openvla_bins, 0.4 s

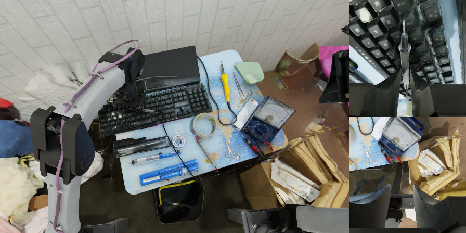R 364 -46 443, -3 1 100, 100 -8 3, 35. L -128 -29 727, -9 40 91, 19 -89 41, 14. Camera 697, 0 -40 -92

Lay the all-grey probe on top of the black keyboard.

128 128 128 128 128 128 106 127 130 127 127 128 128 94
